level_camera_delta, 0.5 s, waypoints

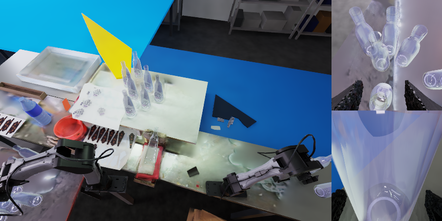R 753 923 267, 93 29 20, 21 -1 -98, 94. L -705 775 124, -69 72 -14, -19 1 98, 51. Camera 960, -1 82 57, 100 1 0

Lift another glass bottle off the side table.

R469481494500499503501 L516544493501497499501
